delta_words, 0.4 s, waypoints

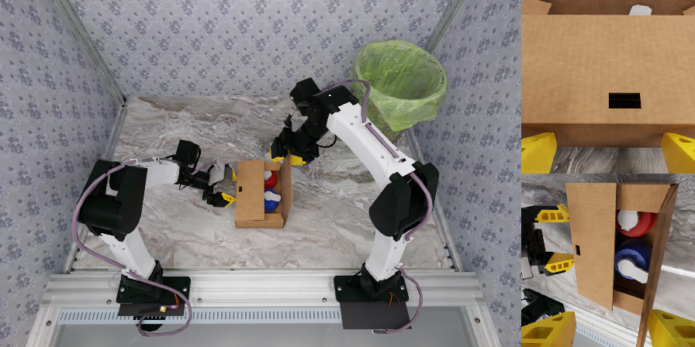R 62 653 424, -45 89 -4, 89 45 0, 47. L -96 803 409, 86 51 -1, 0 -2 -100, 70. Camera 853, -1 87 50, 100 1 0

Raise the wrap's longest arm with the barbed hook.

R left 18 up 1 away 6 tipaway 2 cw 1 tipright 1 open 1 L away 1 tipaway 0 close 1
